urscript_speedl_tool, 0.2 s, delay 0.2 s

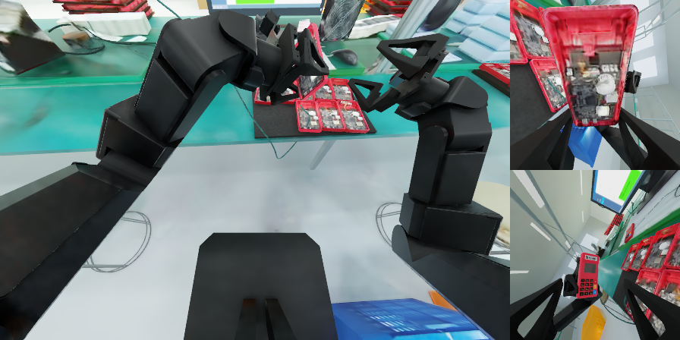R 234 152 333, -83 -16 53, 10 90 43, 91. L 111 162 298, 90 38 20, 43 -85 -32, 63. Base. Camera 305, 0 87 50, 100 0 0

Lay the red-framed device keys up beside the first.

speedl(in_tool([-0.070, -0.062, 0.068, 0.29, 0.07, 0.14]), a=5) # right
rq_move(21) # right
speedl(in_tool([0.005, 0.041, 0.005, -0.39, 0.17, 0.02]), a=5) # left
rq_move(153) # left
set_base([0.000, 0.000, 0.00])
